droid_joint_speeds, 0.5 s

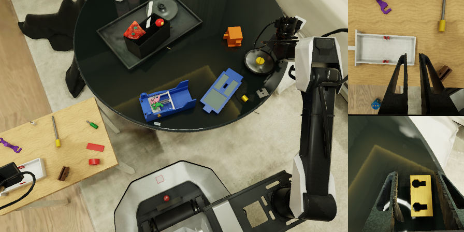R joints -28 160 -106 -12 -23 21, 514 -679 20, 40 -66 -63, -85 -52 0, 39. L joints 3 109 -46 -9 -1 1, 389 355 154, 58 4 -81, 5 -100 -1, 15. Camera 157 -33 742, 31 -13 -94, -39 -92 0

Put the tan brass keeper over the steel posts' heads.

[0.00, 0.00, -0.01, 0.02, -0.01, 0.00, 0.91, 0.00, 0.00, 0.00, 0.00, 0.00, 0.00, 0.86]
